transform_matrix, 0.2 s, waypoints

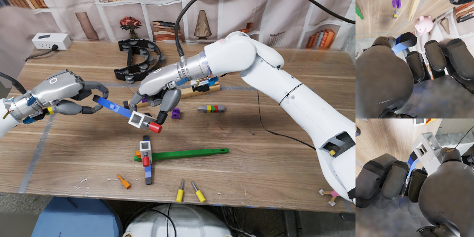R 438 86 246, -48 21 -85, -45 -89 4, 31, tips -38 -145 234, -37 -186 234, -9 -140 134, 11 -142 126, 27 -153 114. L 518 227 220, 14 -67 -73, 80 -36 48, 18, tips -37 155 225, -38 181 226, -13 148 138, 9 151 137, 24 157 119. Camera 111 -3 786, 53 2 -85, 3 -100 0
right matrix: 0.751 -0.452 -0.482 0.438 -0.402 -0.891 0.210 0.086 -0.525 0.036 -0.851 0.246; gripper: 0.031; thumb: -0.038 -0.145 0.234; index: -0.037 -0.186 0.234; middle: -0.009 -0.140 0.134; ring: 0.011 -0.142 0.126; little: 0.027 -0.153 0.114
left matrix: 0.584 0.799 0.144 0.518 0.654 -0.358 -0.666 0.227 -0.481 0.483 -0.732 0.220; gripper: 0.018; thumb: -0.037 0.155 0.225; index: -0.038 0.181 0.226; middle: -0.013 0.148 0.138; ring: 0.009 0.151 0.137; little: 0.024 0.157 0.119

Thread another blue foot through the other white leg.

right matrix: 0.751 -0.452 -0.481 0.438 -0.403 -0.891 0.209 0.086 -0.523 0.036 -0.852 0.246; gripper: 0.000
left matrix: 0.584 0.798 0.146 0.515 0.653 -0.355 -0.669 0.221 -0.483 0.486 -0.728 0.221; gripper: 0.000; thumb: -0.037 0.154 0.225
